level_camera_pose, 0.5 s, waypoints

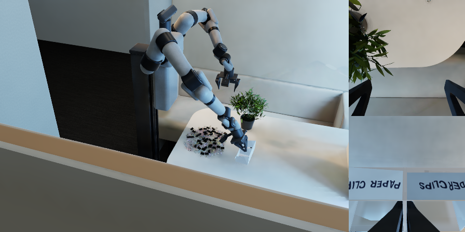R 372 1179 1409, 45 87 -21, 42 1 91, 3. L 310 1024 1785, -1 100 3, -95 -2 31, 89. Base. Camera 1248, 0 56 83, 100 0 0
R593795602545587479542501591003 L578756696499600503405498531089 B500500500

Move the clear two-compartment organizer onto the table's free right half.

R598793575546586478540502592000
